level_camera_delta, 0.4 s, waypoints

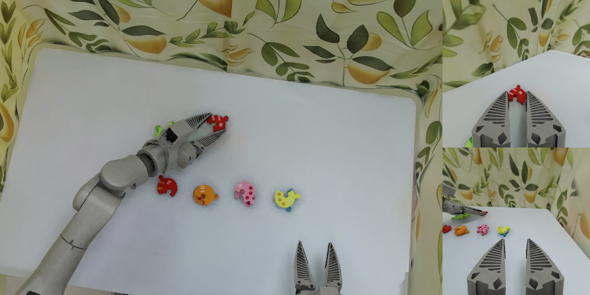R 212 1165 88, 5 49 87, 100 0 -6, 60. L -20 1229 406, 63 54 56, 67 0 -75, 48. Camera 1247, 0 96 27, 100 0 0

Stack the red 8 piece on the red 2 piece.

R500500500500500500501 L500461499500500500481
